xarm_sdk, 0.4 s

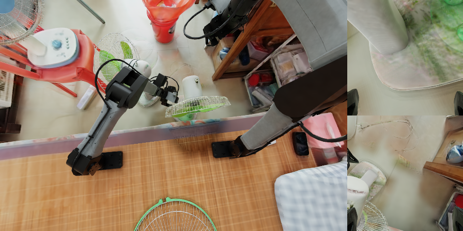R 435 -221 534, 31 -2 -95, 49 -85 18, 91. L 349 -66 105, -9 -67 -74, -87 41 -27, 92. Camera 61 0 901, 20 -7 -98, -9 -99 5
right.set_servo_cartesian([435.3, -221.2, 534.3, 169.2, -14.6, 32.8])
right.set_gripper_position(792)
left.set_servo_cartesian([349.2, -66.3, 104.9, -160.0, -38.3, -128.0])
left.set_gripper_position(797)

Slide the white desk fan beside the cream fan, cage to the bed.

right.set_servo_cartesian([435.3, -221.1, 534.3, 169.1, -14.7, 32.8])
right.set_gripper_position(800)
left.set_servo_cartesian([358.8, -21.6, 114.8, -165.0, -17.5, -128.0])
